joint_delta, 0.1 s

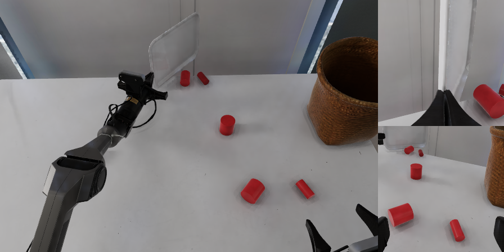R joints 17 1 0 -6 20 0, 180 -262 180, 94 19 -27, 23 -96 13, 100. L joints -12 164 -125 19 -35 -23, 705 136 83, 94 -35 -1, -35 -94 0, 4. Camera -13 28 730, 62 -1 -79, -2 -100 0

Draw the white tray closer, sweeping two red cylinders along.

L488494518492481511496
